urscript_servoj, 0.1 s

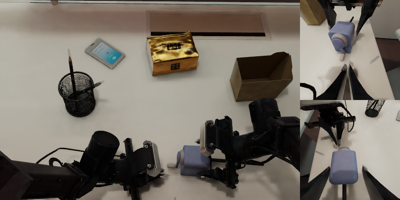R joints 7 108 68 -40 -47 -77, 341 -134 59, 0 74 -67, 100 -3 -3, 75. L joints -34 112 47 29 37 27, 304 -32 23, 17 -86 -48, -98 -20 2, 8. Camera 27 4 866, 50 0 -87, 5 -100 3
servoj([0.1282, 1.8867, 1.1845, -0.7018, -0.8285, -1.3484]) # right
rq_move(36) # right
servoj([-0.5966, 1.9553, 0.8119, 0.5033, 0.6382, 0.4651]) # left
rq_move(233) # left

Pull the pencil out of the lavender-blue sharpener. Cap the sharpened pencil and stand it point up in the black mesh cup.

servoj([0.0281, 1.9329, 1.2557, -0.8772, -0.8907, -1.5536]) # right
rq_move(57) # right
servoj([-0.7081, 1.8371, 0.5960, 0.7294, 0.4483, 0.2829]) # left
rq_move(193) # left
